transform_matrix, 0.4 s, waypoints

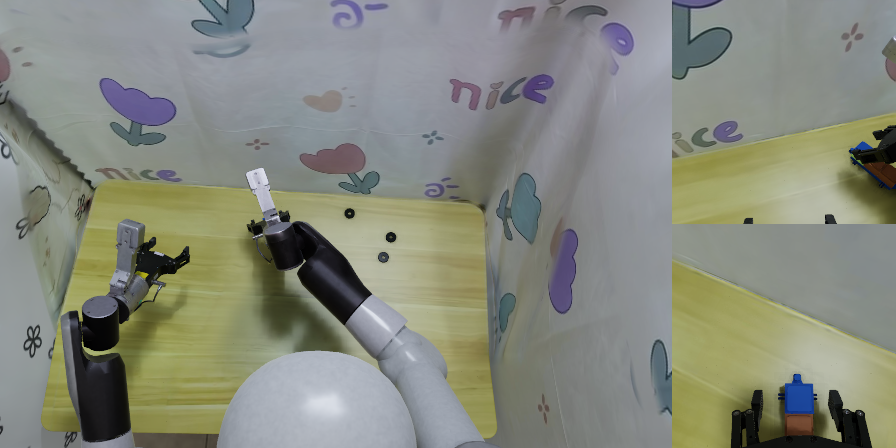R 572 142 67, 57 25 -79, 39 -92 -1, 62. L 458 340 162, 79 -19 -59, -25 -97 -2, 69. Camera 68 -18 1248, 39 0 -92, 2 -100 1
right matrix: 0.725 0.389 0.568 0.572 0.302 -0.921 0.246 0.142 0.619 -0.007 -0.785 0.067; gripper: 0.062
left matrix: 0.564 -0.249 0.787 0.458 -0.160 -0.968 -0.192 0.340 0.810 -0.018 -0.586 0.162; gripper: 0.069

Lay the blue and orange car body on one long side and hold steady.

right matrix: 0.706 0.449 0.548 0.570 0.355 -0.893 0.275 0.137 0.613 0.000 -0.790 0.034; gripper: 0.015
